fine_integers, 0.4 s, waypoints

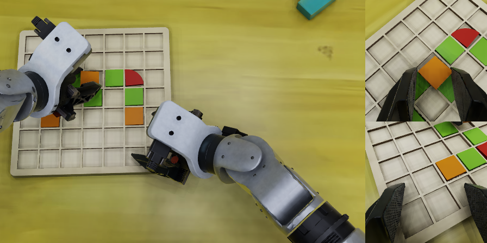R 298 31 16, 36 76 -54, 91 -41 2, 59. L 378 115 30, 47 -43 -77, -67 -74 0, 33. Camera 100 -19 705, 31 0 -95, 1 -100 0
29828,3103,1606,-19999,-13062,-11095,5895,37820,11528,3027,25606,-9924,9232,3306

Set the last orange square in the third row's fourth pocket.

29013,2581,-155,-20479,-13273,-10404,5908,37997,11393,2842,25653,-9979,9258,2614
